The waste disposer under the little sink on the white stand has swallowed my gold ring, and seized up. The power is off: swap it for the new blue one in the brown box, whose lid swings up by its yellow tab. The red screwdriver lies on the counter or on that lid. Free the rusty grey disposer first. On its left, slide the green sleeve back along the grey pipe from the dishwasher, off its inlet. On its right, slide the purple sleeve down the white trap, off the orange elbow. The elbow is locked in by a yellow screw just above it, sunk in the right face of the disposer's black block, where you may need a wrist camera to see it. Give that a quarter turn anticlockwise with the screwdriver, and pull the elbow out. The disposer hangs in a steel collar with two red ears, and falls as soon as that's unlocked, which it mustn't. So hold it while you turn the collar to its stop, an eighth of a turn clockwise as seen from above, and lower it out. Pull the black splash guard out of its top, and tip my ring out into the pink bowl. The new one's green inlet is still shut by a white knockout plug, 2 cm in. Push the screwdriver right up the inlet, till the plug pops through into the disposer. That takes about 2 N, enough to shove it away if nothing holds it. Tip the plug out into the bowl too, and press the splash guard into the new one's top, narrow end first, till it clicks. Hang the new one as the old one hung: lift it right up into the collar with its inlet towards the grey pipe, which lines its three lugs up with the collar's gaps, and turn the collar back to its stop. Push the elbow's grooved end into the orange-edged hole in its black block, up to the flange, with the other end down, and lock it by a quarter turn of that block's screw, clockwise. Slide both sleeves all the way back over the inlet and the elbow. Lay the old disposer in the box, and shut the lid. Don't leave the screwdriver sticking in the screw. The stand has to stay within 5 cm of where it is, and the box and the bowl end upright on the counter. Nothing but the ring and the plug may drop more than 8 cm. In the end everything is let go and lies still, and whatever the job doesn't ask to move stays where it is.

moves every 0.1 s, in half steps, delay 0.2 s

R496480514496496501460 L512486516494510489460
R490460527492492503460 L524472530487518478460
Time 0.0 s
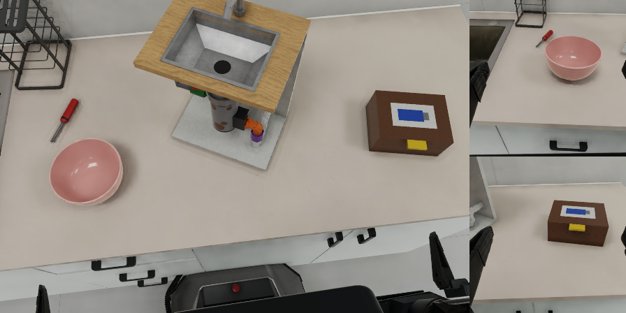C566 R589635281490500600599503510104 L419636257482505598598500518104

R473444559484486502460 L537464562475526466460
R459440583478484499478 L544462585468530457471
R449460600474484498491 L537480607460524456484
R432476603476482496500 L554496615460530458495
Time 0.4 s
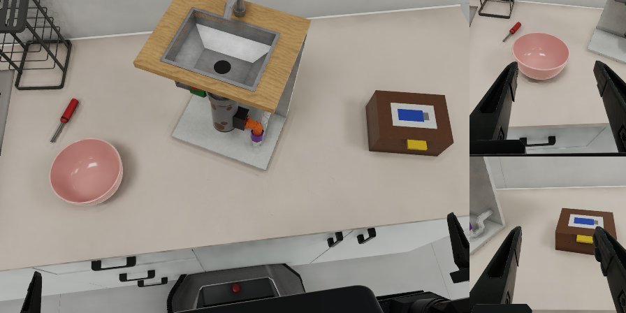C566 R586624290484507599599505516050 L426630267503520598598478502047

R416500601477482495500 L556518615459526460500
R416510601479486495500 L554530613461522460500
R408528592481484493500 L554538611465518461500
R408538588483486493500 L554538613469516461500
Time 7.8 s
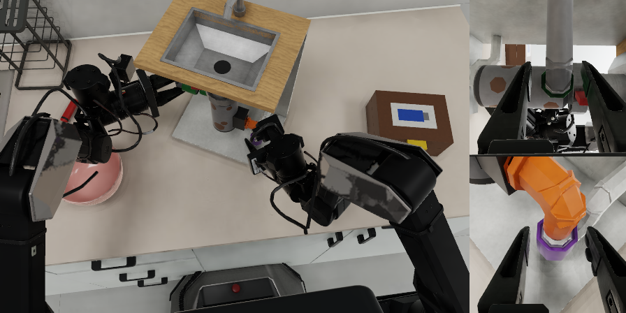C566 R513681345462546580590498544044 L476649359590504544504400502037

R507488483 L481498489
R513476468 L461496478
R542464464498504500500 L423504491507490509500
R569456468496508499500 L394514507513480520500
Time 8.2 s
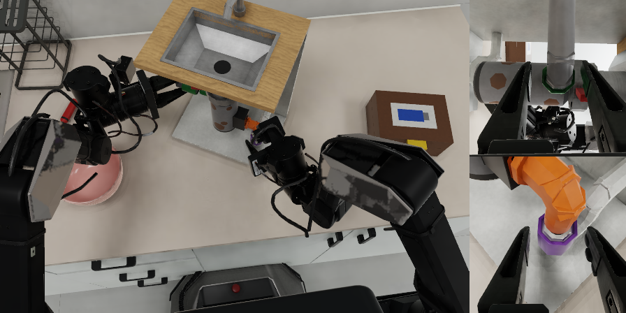C566 R515679342463547580590497544044 L474649357590505544504400503037

R597462498492516497500 L384532533515472537500
R613470529491520495500 L387544554519466549500
R622478536489522494516 L389548550516470557505
R625480531489522494516 L390550536511476562505
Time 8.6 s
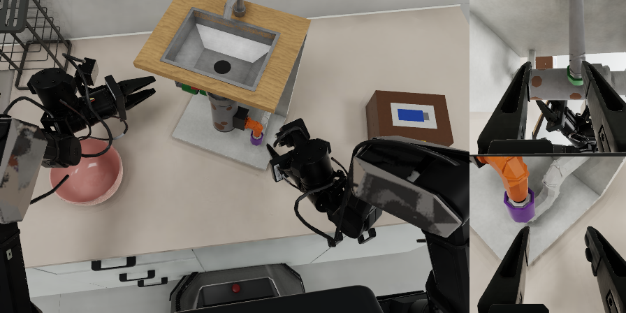C566 R531673340470552580593496537044 L453655362577520560529405493037

R625480518486522496508 L386548520505484565500
R628480511486524498500 L386544507503490565500
R628482499486524498500 L386542491497496564500
R627482490486524500500 L388542479490502565500
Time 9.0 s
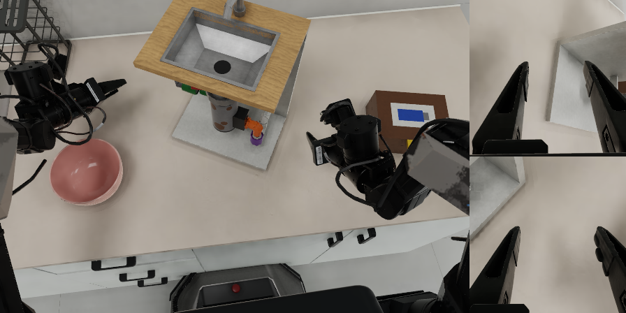C566 R555671344484560578597495524060 L431667367553548570571430493041

R625484476486524502500 L392536466485510562500
R624484470488526502500 L396530454481516562500
R618486455486526502500 L400524441477520557500
R613486446485528504500 L405518433474524553500
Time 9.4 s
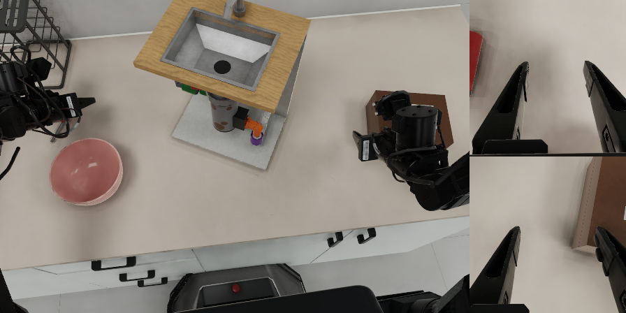C566 R579669340496569573600497509060 L410676360529574560595471490041

R590488449489524504500 L424510442476522541500
R569490456493518505500 L444504453480520529500
R536496475495510503500 L471500476490510515500
R516496490 L489498494
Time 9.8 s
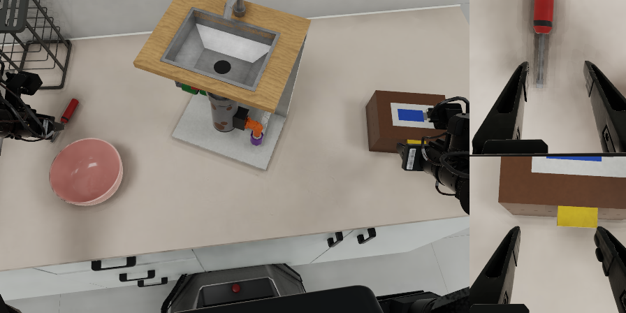C566 R597667330504575566600500494060 L395679348512590542597499474041

L494498499
L496500499
L496500499
L496500501
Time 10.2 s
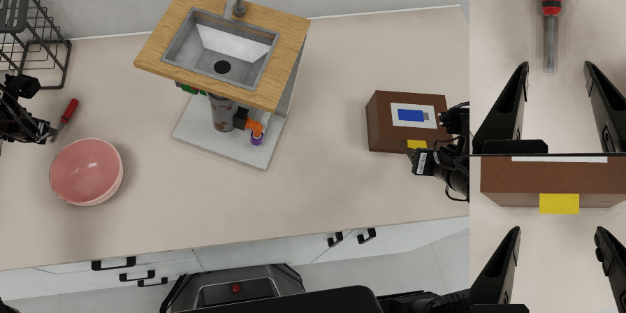C566 R598667329505575566600500492060 L394679347511590541596500473041

L496500499
hold
hold
hold
hold
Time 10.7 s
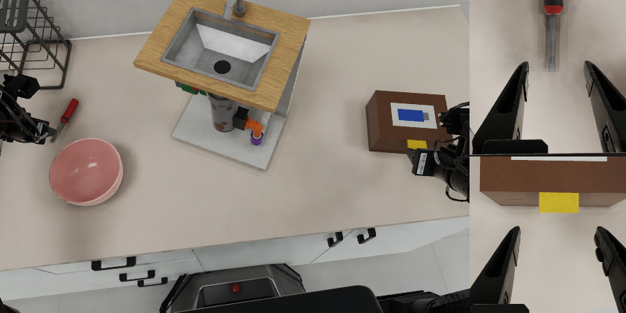C566 R599667328505575565600500492060 L394679347511591541597500474041

R502512510 L502512510
R503524519 L507526519
R505534523 L509536524
R503536521498500502500 L511538520
R502530516 L508528517
R502524512 L506520515
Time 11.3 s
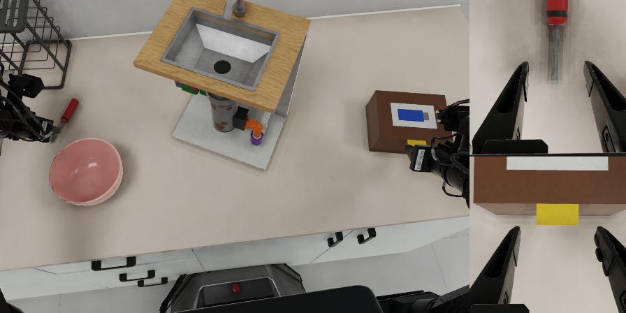C566 R599671333505575566600500492060 L395683350511590541597501474041

R501516508 L507514509
R501514508 L507514507
R501512510 L505514509
R501514510 L505518509
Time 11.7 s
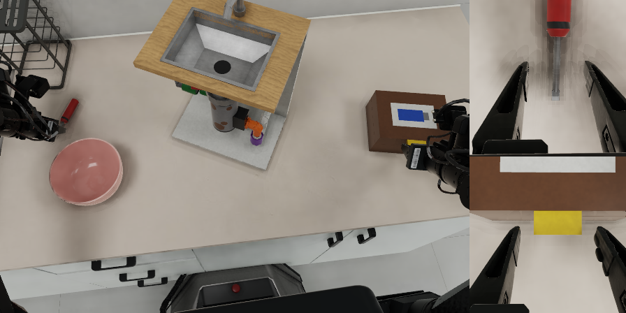C566 R600674335505575566600501491060 L395686352510590542597501474041

R501516510 L507518507
R501516510 L507518507498502498500
R499512506 L505510505
R499506504 L504508503
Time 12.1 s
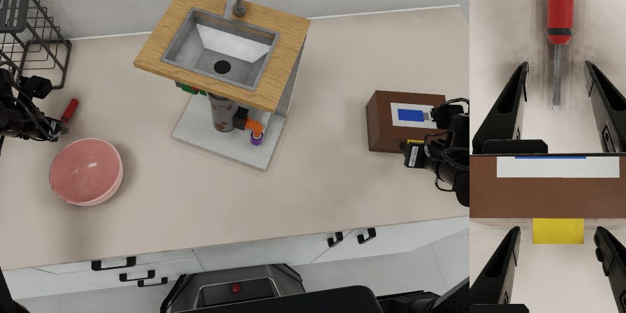C566 R600676336505575566600501491060 L395688353510590542597501474041

L504504501
L504504499
R500502502500500500475 L504504499500502500460
R500502500500500500475 L504504501500502500460
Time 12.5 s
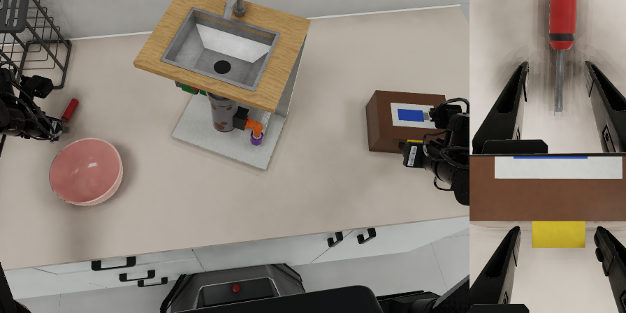C566 R600676337505575566600501491060 L395689354510590542597501474041

R500502500502500500487 L504502501500500500474
R500500500500500500495 L504502501500500500495
R500500500500500500495
R500500500500500500495
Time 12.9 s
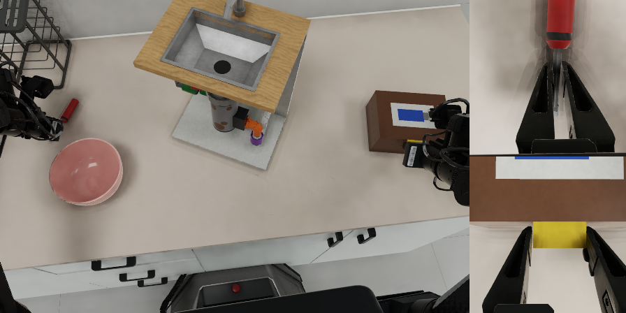C566 R600676337505575566600501491040 L395689354511590541597501474006

R500500500500500500505
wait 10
R501480504 L500468498
R501462508 L500438498
R501438520 L497446504
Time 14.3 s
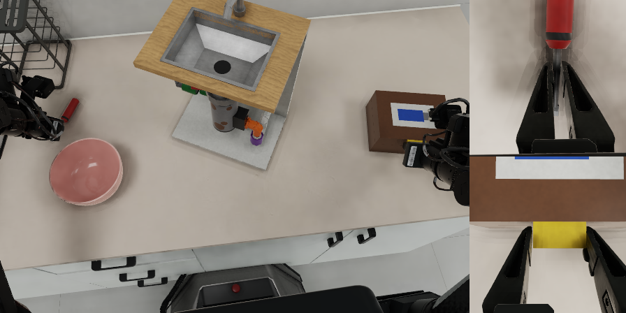C566 R600676337505576565600501492040 L396689353511591540596500474006

R502422531504502501500 L494462513508500501496
R502430529 L495486505
R502430539506502499500 L498494502
R503430545 L498494502
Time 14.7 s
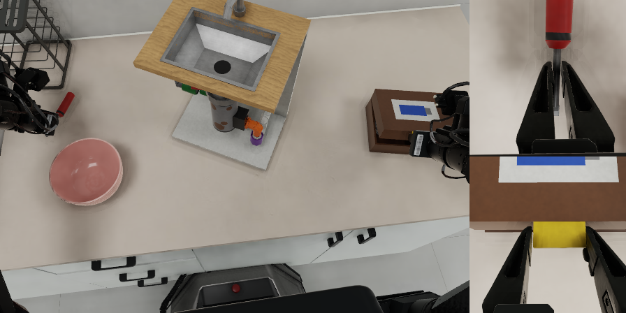C566 R600667340505577563600501492040 L396682354511590541596500474005

R504438543506500501500 L498494502
R505442551508500501500 L498494502
R505444559 L498496502
R504454553
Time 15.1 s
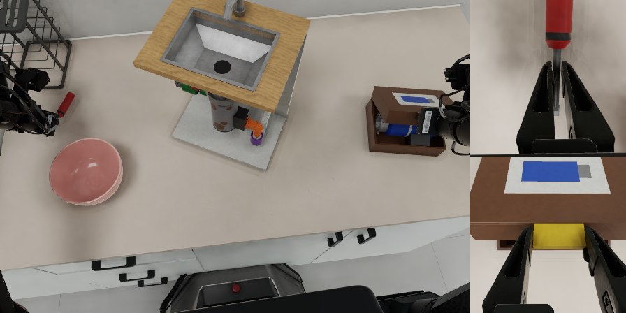C566 R601658346505579562600501492040 L396682353511590541596500474005

R504462557504500501500
R505466565
R505466561
R505478561502502498500
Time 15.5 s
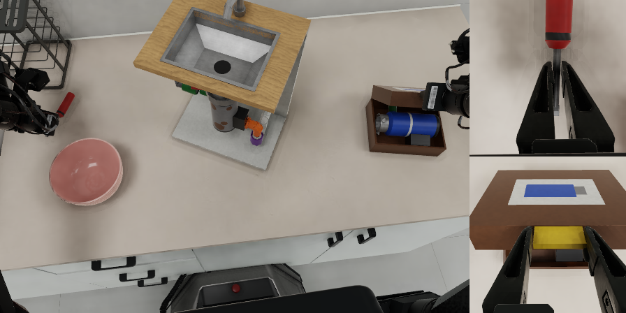C566 R601650357504578562600501492040 L396682353511590541596500474005

R504484569
R505484563
R505496563
R505504565500500502500
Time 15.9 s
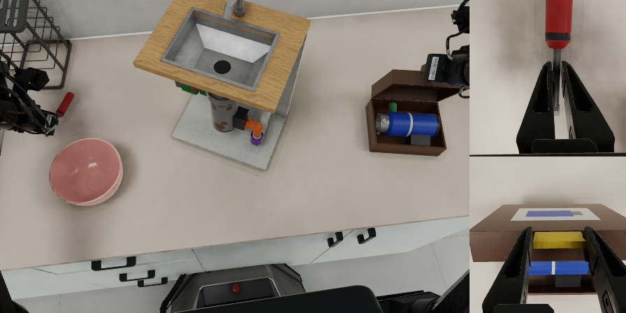C566 R602647368505578562600500492040 L396682354511590541596500474005

R505504561
R505510549
R504512541
R503512535
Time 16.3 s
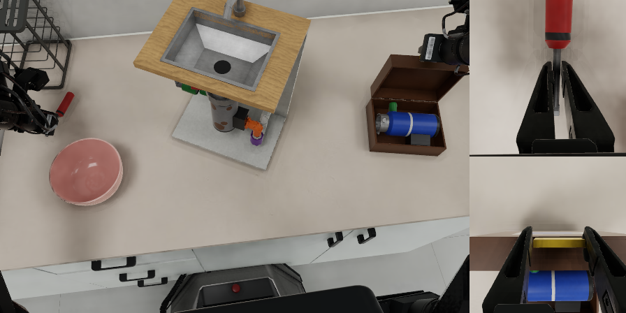C566 R603648379505578562600501492040 L396682354511590541596500474005

R502510527
R503510521498502500500
R503510519
R502508516
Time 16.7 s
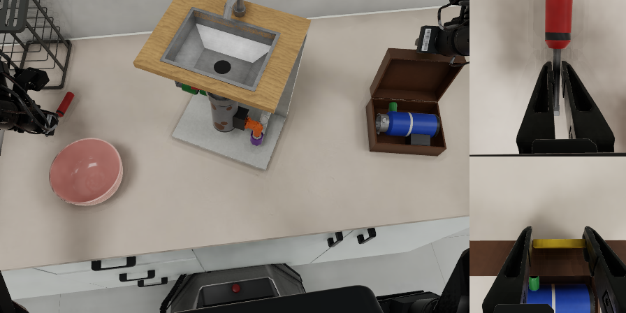C566 R604650384505578562600501492040 L396682354511590541596500474005

R502508514
R502508514
R502508514
R501506508
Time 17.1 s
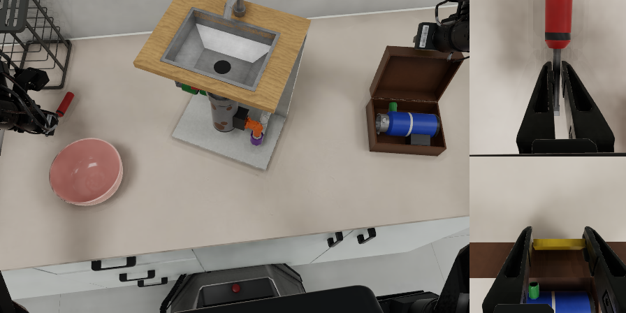C566 R604651387505578562600501492040 L396682354511590541596500474005

R501504504
hold
hold
hold
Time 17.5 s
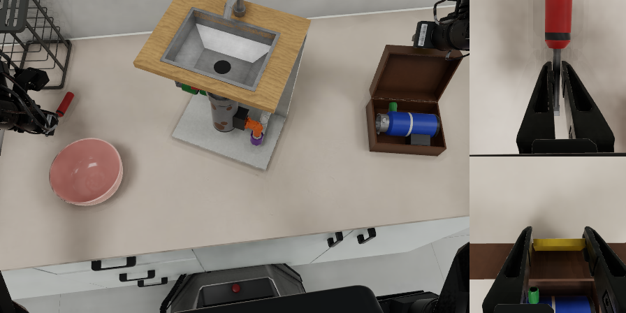C566 R604651388505578562600501492040 L396682354511590541596500474005

hold
R500502500500500500521
R500500500500500500521
R500498500500500500512
hold
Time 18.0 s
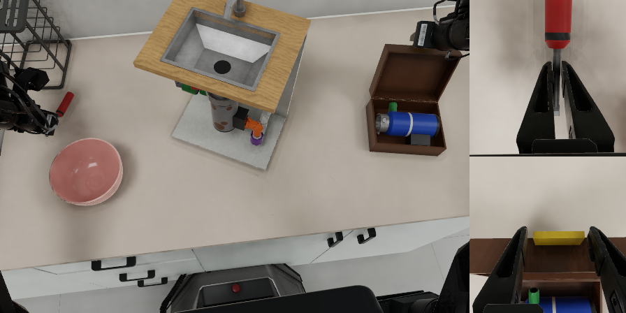C566 R604652389505578562600501491059 L396682354511590541596500474005

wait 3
R498482486
R498466471498498498500
R489468450490480486500
R483476439483466477500
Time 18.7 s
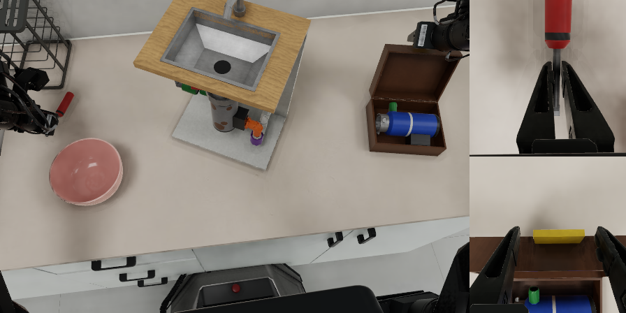C566 R604651386505579561600501491060 L396682354511590541596500474005

R477506440476458474512
R473526448472452472512
R477536452472452472506
R478540454472452472500
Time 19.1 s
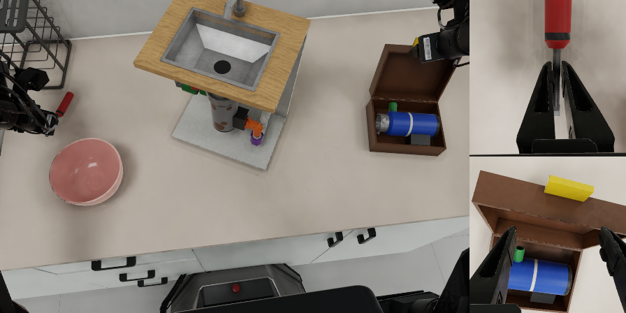C566 R601649375505586550596482522071 L396682354511590541596500474005

R482544457472450472500
R482544459472450472500
R486546459470452471500
R487548462470450471500
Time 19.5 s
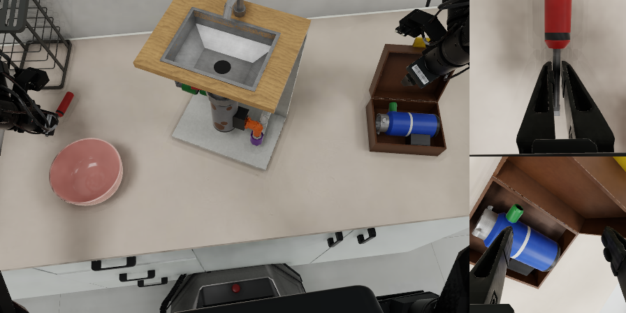C566 R598657367509593536576470558072 L396682354511590541596500474005

R489548464472450472500
R489546462472450472500
R489542462470450473500
R491540462467450475500
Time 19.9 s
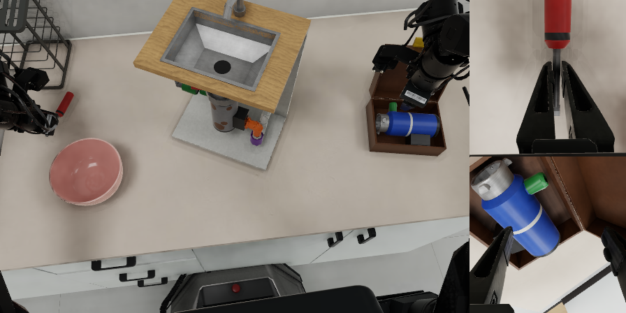C566 R597665361520595522542471586072 L396682354511590541596500474005

R493532469473460480500
R494526473478470485500
R494514485489482492500
R495506493496494499500
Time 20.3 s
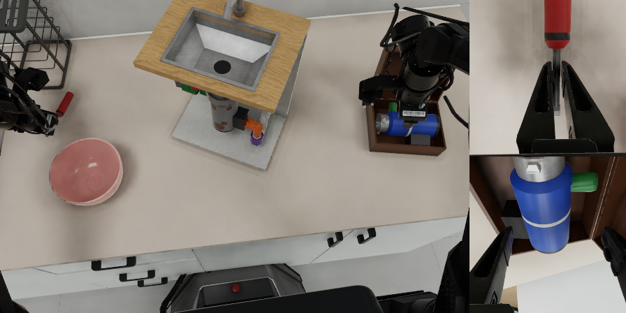C566 R597671355530595512511484598072 L396682354511590541596500474005

hold
hold
hold
R504516503
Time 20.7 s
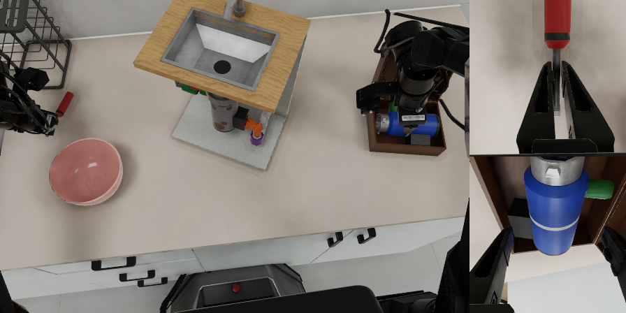C566 R596672354530595511508486599072 L396682354511590541596500474005

R512534504499500504500
R516546502
R518546501497500504500
R512540500
R510532499
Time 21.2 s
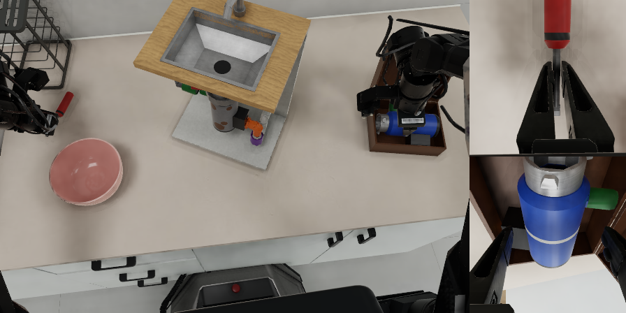C566 R598678355528595512508486599072 L396682354511590541596500474005

R506520499
R504518499
R504518501
R504520501
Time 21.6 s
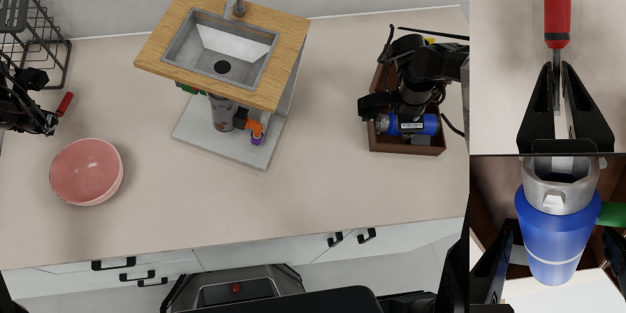C566 R600682356528595512508486599072 L396682354511590541596500474005

R504518499
R504518499
R504518499
R502512498
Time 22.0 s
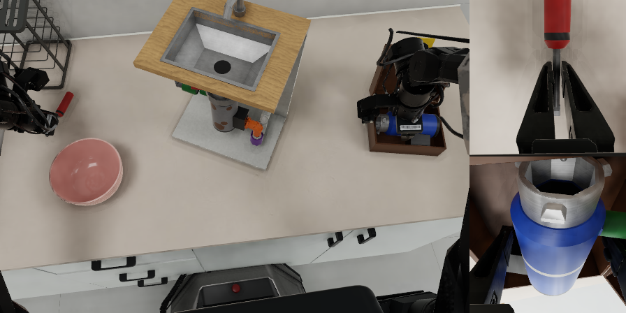C566 R601685356528595512508486599072 L396682354511590541596500474005

R502506498
R500502500500500502473
R500502500500500502473
R500502500500500502486
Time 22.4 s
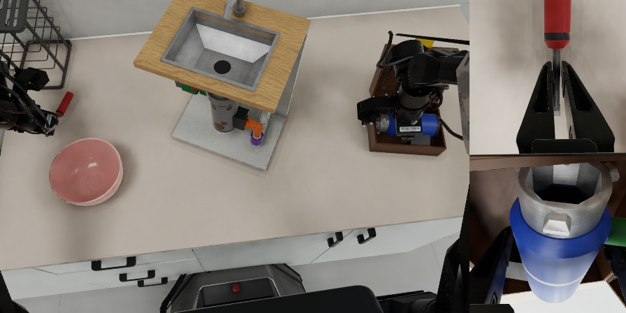C566 R601686356528595511508486599059 L396682354511590541596500474005

R500502500500500500490
R500502500500500500490
R500502500500500500490
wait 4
R500480502
R498460502
R498430502502500500490
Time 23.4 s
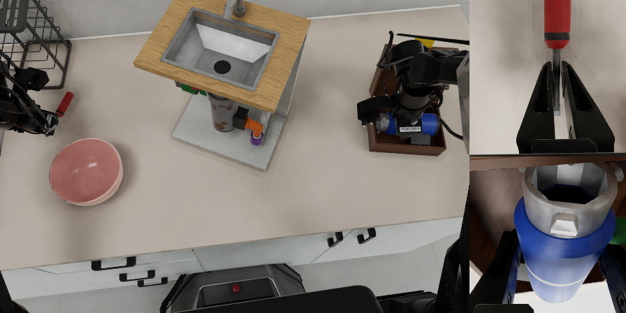C566 R601686356527596511508487599056 L396682354511590541596500474005

R497404506506500501490
R462402498515494520490
R425414487520488539490
R400428465523482548490
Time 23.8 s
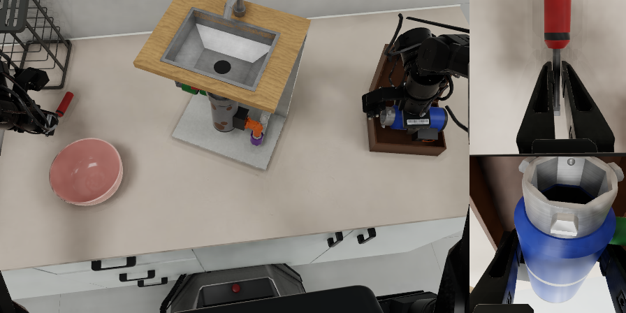C566 R598675355520597512508486599056 L396682354511590541596500474005

R389438455526480554490
R382452448524480558490
R382462450524482558490
R379478458518488559490
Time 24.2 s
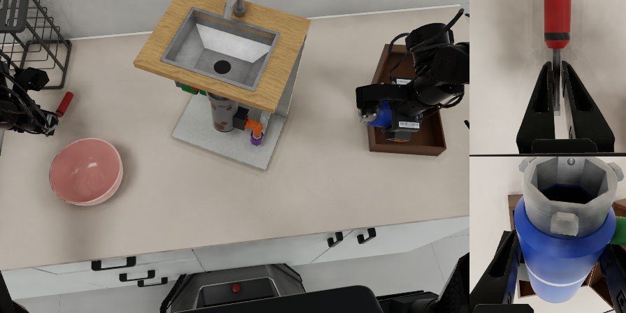C566 R576665348478594527503474596056 L396682354511590541596500474005

R376492462511490560490
R376510464503490559490
R377520460495490558490
R383526444486486555490
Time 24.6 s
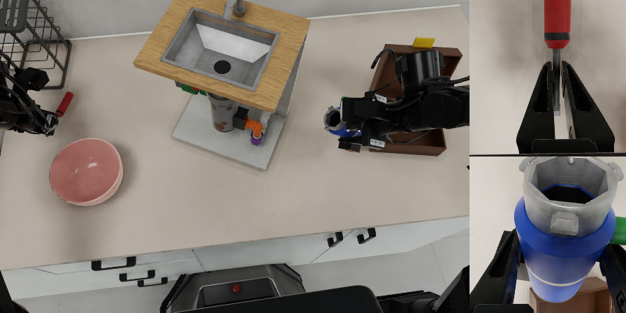C566 R551664341438572532511468594056 L396682354511590541596500474005

R389528431480482554490
R402522411475476549490
R414514396473470547490
R441506406475474535490
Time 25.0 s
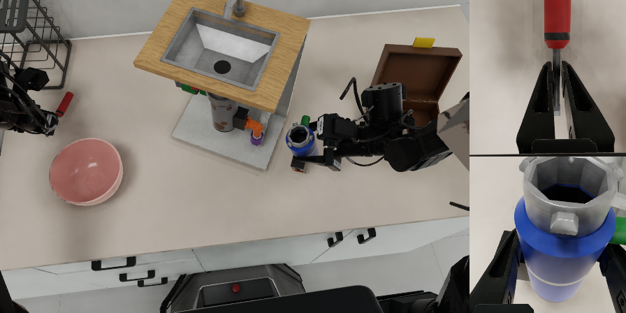C566 R529668329412544516511486598056 L396682354511590541596500474005

R461504419481476521490
R480500457490488511490
R492500485
R498498498
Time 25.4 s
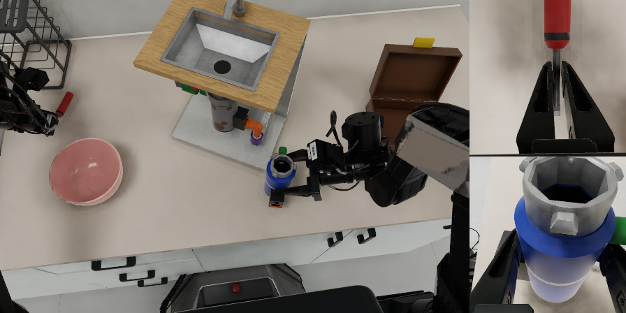C566 R520668314404528497497500600056 L396682354511590541596500474005

R498494502
R498494502
R498494502
R498494502
R498494502
hold
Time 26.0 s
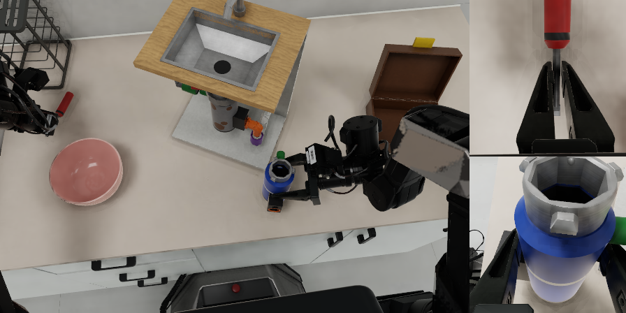C566 R520668314404528497497501600056 L396682354511590541596500474005

hold
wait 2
R500512500500498500490
R502520500500496502490
R502524500
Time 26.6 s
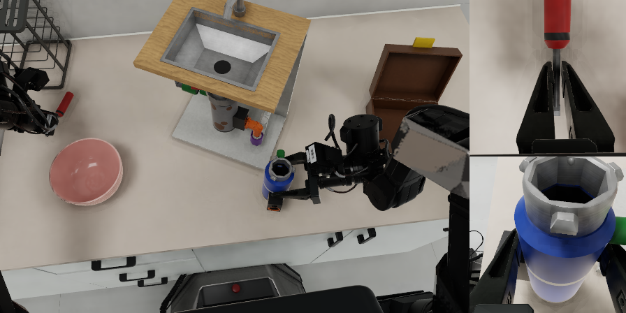C566 R520668314404528497497500600056 L396682354511590541596500474005

R504524501
R504518501
R502516500
R502518498500498502490
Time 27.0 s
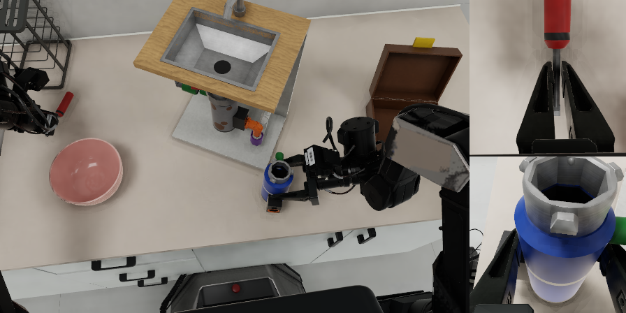C566 R520672314404527496496500600056 L396682354511590541596500474005

R502520498
R502516498
R502510498
R502504498
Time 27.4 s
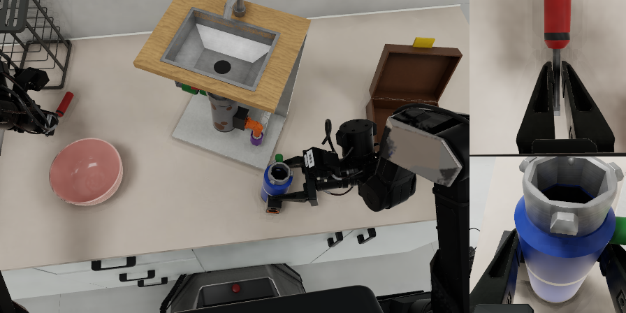C566 R520674314404526495495500600056 L396682354511590541596500474005

R502504498
R502504498
R502504498
R502502498
hold
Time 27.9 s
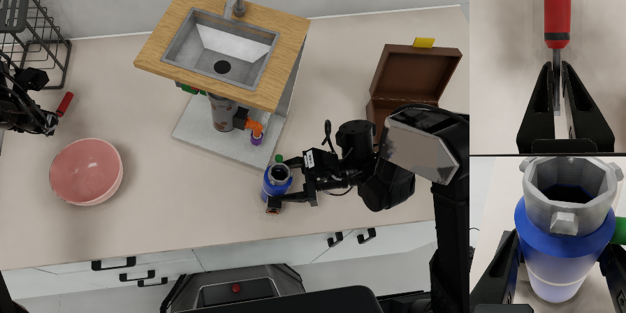C566 R520674314404526495495500600056 L396682354511590541596500474005

R502502500500500500517 L524486491497502495496
R500502500500500500517 L547470485495504493496
R500502500500500500511 L578444475494508489496
L600430464492510485496
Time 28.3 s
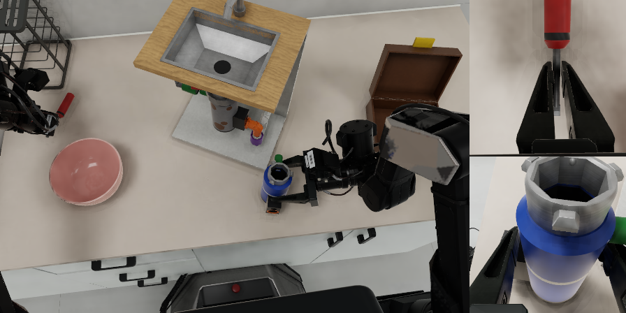C566 R520674314403525495495499600071 L399680352513591539596497473005

R526494500 L604426455492508485496
R552486504 L601426448490508486496
R563472511502504500500 L596430439488510486496
R560462515508504501500 L592432437488510486496
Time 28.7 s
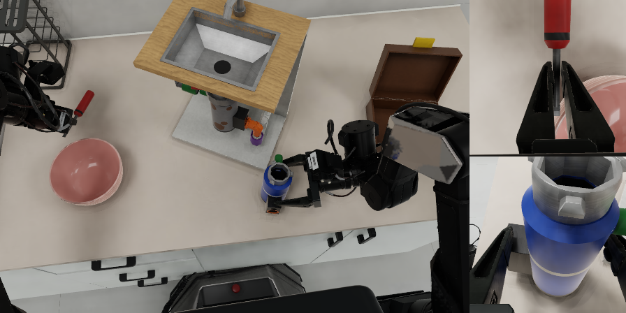C566 R525674313404526494493500600072 L418666343525591533594485469005

R530424517533496509500 L589434428488508488496
R503386521555492514500 L588434424489510490496
R479370507569488514473 L592438425491516493496
R469374491571486514473 L595442429493522495496
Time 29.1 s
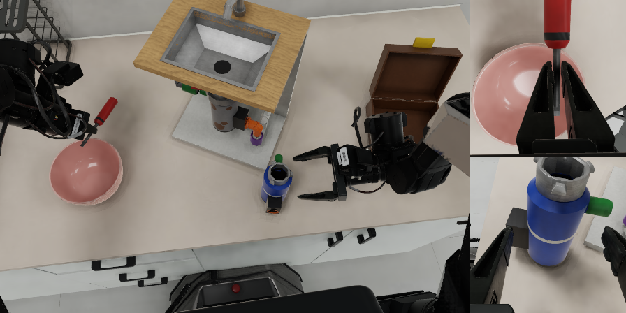C566 R532662316403522497492480598072 L435653330534591523590474466005

R460384470571482514485 L606450439500534502496
R455390459569480514500 L613456450507542509496
R460408456557484512500 L621464463516550513496
R469426461545488513500 L626472470520556513496
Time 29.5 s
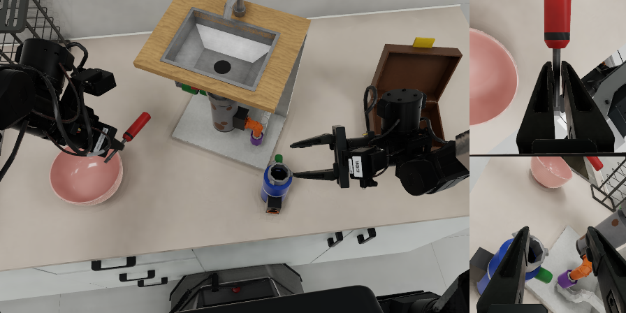C566 R525640312401515494486437576044 L455642318538592514582474449005

R483460477523492507500 L628476468524556516496
R494486489508498501500 L628476466526556514496
R498496498 L628478456525556512496
L622478451525554512496
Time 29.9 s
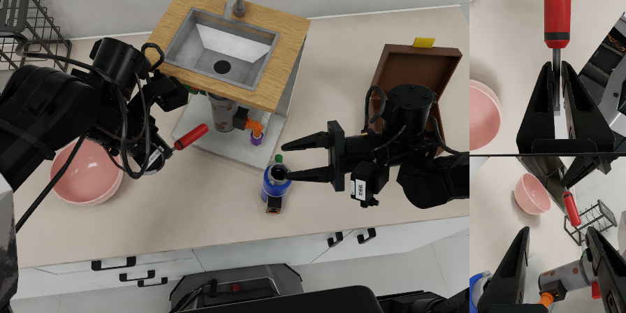C566 R521631308401511491486422562044 L479636312534593517558494419005

L600482454521544509496
L579484459516532504496
L540494478508516503496
L515500492502506502496
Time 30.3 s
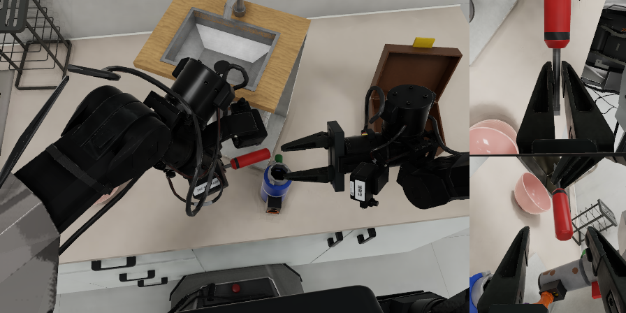C566 R521631308401512492486422561044 L498632303534592521531510405005

L502506500
L502506502
L502504502
hold
